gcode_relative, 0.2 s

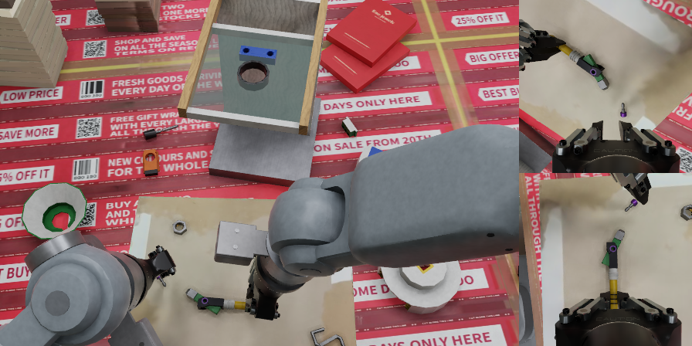R 390 11 11, 6 24 -97, 98 -21 1, 11. L 449 133 48, 43 -15 -89, -32 89 -31, 24. Camera 126 24 840, 51 -6 -86, -11 -99 0

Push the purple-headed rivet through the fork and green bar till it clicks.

T1 G91 G1 X0.0 Y0.0 Z0.0 A0.0 B0.0 C0.0 S0.0
T2 G91 G1 X7.2 Y4.0 Z2.8 A-1.2 B10.5 C-1.1 S24.4
